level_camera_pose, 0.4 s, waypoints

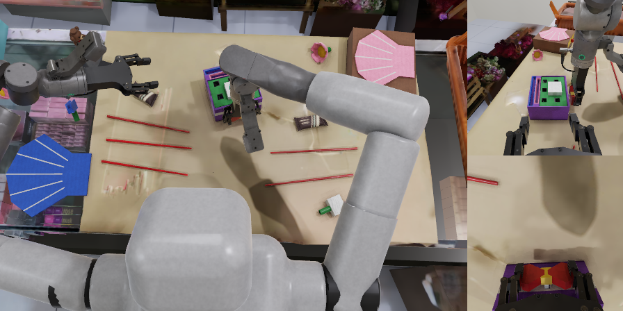R 14 991 424, -1 100 2, -96 0 -26, 59. L -196 805 454, 88 35 30, 33 -2 -94, 56. Camera 1040, -1 95 31, 100 1 0
R503748356499600502404500474059 L451701363588535530533498406056

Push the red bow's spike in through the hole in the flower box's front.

R503748357499600502404500474047
